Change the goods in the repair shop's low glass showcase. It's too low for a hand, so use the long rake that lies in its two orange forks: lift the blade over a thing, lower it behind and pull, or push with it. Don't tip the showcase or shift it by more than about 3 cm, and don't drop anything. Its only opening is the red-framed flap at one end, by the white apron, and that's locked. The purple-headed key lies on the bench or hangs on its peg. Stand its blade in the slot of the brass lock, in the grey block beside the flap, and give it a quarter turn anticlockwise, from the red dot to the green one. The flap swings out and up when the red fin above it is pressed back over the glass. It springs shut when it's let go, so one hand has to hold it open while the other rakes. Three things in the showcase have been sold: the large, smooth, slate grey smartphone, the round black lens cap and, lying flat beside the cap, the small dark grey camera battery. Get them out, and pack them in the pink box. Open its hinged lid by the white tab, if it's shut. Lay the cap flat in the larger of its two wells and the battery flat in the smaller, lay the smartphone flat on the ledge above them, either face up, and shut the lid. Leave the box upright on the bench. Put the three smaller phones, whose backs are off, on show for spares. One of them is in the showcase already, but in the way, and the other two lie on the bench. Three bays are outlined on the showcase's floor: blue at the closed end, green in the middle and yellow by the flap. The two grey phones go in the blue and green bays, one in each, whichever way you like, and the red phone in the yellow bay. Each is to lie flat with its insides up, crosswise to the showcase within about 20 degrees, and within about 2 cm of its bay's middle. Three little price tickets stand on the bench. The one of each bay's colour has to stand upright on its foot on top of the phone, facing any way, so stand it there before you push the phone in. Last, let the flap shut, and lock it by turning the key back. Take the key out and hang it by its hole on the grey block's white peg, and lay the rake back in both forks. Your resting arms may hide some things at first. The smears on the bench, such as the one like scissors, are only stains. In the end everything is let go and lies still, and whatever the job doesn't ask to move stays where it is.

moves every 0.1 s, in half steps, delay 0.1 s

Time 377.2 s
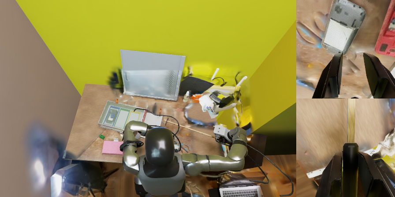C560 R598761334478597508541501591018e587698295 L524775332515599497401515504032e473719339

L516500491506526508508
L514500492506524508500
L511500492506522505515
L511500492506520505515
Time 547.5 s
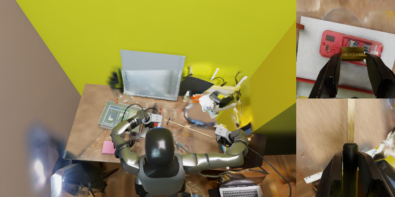C560 R599764334475596511544501590018e587698298 L498776362538592494493496400034e454722334

L504504505
L502506503
L502506503
L502504503
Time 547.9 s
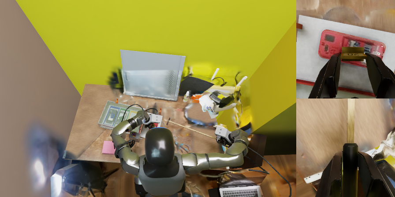C560 R599764334475596511544501590018e587698298 L498778362538592494493496400034e454723333

L504502505
L504502505
L502504503
L501504504
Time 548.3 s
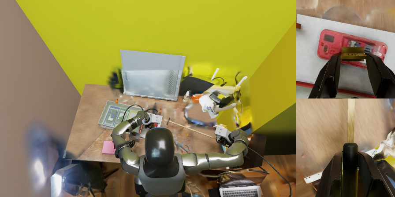C560 R599764334475596511544501590018e587698298 L498779362538592494493496400034e454724333

L502504503
L501506504
L500500500
L500500500
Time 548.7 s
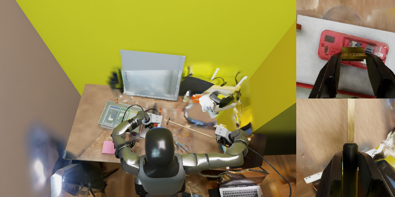C560 R599764334475596511544501590018e587698298 L499779363539592495493497400034e455724333

hold
hold
hold
L500500500498500501522
L500500500498500501522
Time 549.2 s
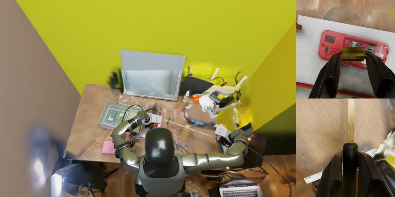C560 R599764334475596511544501590018e587698298 L499779363539592495493497400035e455724333

L498500501500500500518
L501496502
L502496503
L504494502
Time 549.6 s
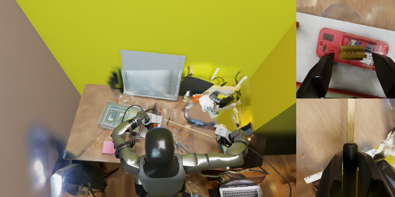C560 R599764334475596511544501590018e587698298 L498780362538592494493496400054e454724333

L502480503
L502464503
L504454505
L510452503
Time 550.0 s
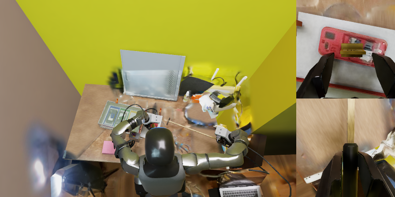C560 R599764334475596511544501590018e587698298 L497778363537593495493497400054e454723333

L508466501
L506480501
L506488501
L505490504
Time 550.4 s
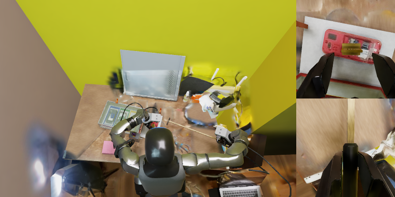C560 R599764334475596511544501590018e587698298 L498773363537593495493497400054e453721334

L505490504
L506490505
L506490505
L506490505
L506490505
L505492504
L504494502
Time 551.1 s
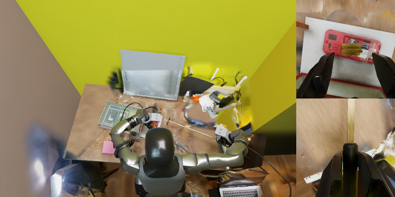C560 R599764334475596511544501590018e587698298 L498773363537593495493497400054e453720334

L504496502
L503496500
L503496500
L501496502
hold
hold
L501496502
L503496500
L503498500
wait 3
L497494502502486493460
L492488503503472488460
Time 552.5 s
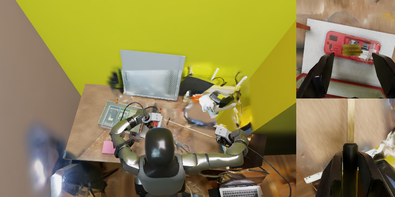C560 R599764334475596511544501590018e587698298 L498772363539592495494498400047e453720333

L488484501505462484460
L490480503505460484479
L488480504507460482500
L488478504507460482500
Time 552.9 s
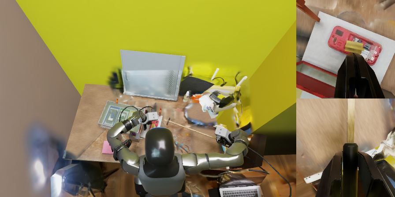C560 R599764334475596511544501590018e587698298 L496770363546588507516500401000e448723330

L490478503507460482500
L488478504507460482500
L489478506508460484500
L486476505508460484500
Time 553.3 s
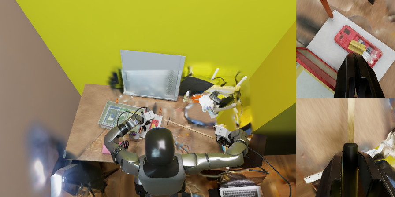C560 R599764334475596511544501590018e587698298 L494767364552583523539501408000e444727325

L486476505508460484500
L485478504507462482500e506548471
L485478504507462482500e512550473
L482476506508460484500
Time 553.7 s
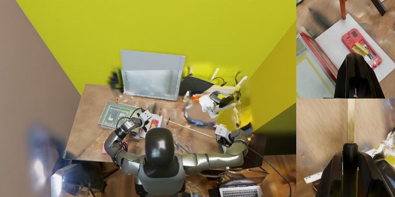C560 R599764334475596511544501590018e587698298 L493764364553576538560498420000e443733320

R491508504501496502490 L480492507506474491500
R483516508501490504490 L484514502502488496500
R477524510502486506490 L480528503
R482522509501488504490 L488532501
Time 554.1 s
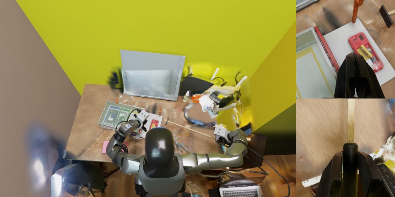C560 R597765335473596512542500591018e587700298 L490763366551571548571496430000e444739316

R488518507500490503490 L483522500
R488516507500490503490 L478516501
R488514504500490503490 L474512502
R488514501501492502490 L477512502
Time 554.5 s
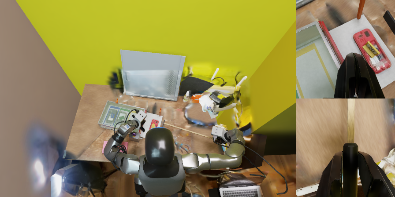C560 R594769337469594511535501594018e588705299 L487765367551571549571496430000e441738314

R488514501501492502490 L476514501
R488512504500492503490 L474516499496500505500
R486512505500492503490 L476516498496500505500
R496508501 L480516497496500505500
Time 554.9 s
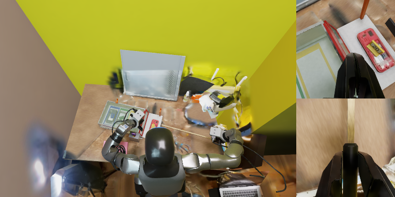C560 R592771338467594510531501595018e588707299 L484765368552570549571496429000e439736313

R493506498 L484516495
R490504497 L484516495
R486504498 L482518496
R487502500502498499490 L482516496
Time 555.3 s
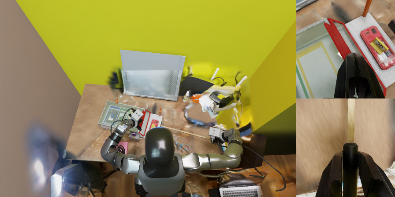C560 R591772337467594509530502595018e588708299 L482766368552570548570497429000e438735312

R488502501 L483516498
R489502498500498500490 L485516496
R490500500 L486516495
R494500499 L486516495
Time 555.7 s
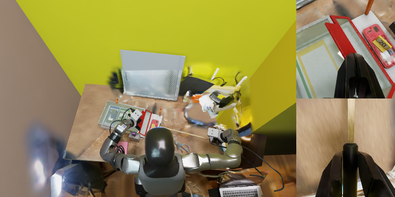C560 R589773337467594509529501596018e588707299 L481767369552570548570496429000e438735312

R496500501 L486518495
L486520495
L486520495
L489520496
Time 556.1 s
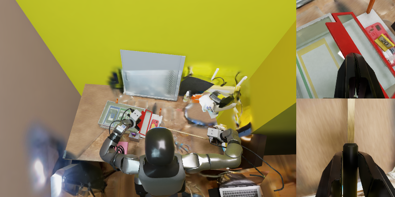C560 R589773337467594509529501596018e588707299 L480767369552570548571496429000e437734311

L489520496
L488520494
L488520494
L490518493496498505500
